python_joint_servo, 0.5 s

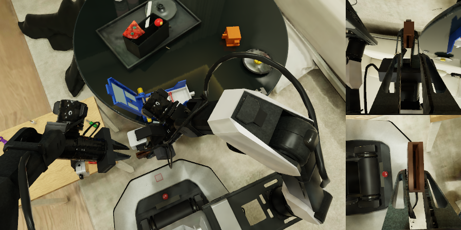R joints 36 127 -70 11 35 -40, 283 -9 111, -11 64 -76, 98 -6 -19, 14. L joints -29 128 -87 39 -42 -121, 299 44 163, -22 -64 -74, 97 -8 -22, 22. Camera 157 -33 742, 31 -13 -94, -39 -92 0
right.servo_j([0.626, 2.223, -1.221, 0.196, 0.607, -0.703])
right.gripper.move(0.014)
left.servo_j([-0.511, 2.231, -1.523, 0.688, -0.728, -2.117])
left.gripper.move(0.022)

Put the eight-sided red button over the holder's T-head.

right.servo_j([0.555, 2.159, -1.185, 0.203, 0.680, -0.748])
right.gripper.move(0.000)
left.servo_j([-0.537, 2.260, -1.546, 0.718, -0.591, -2.096])
left.gripper.move(0.036)
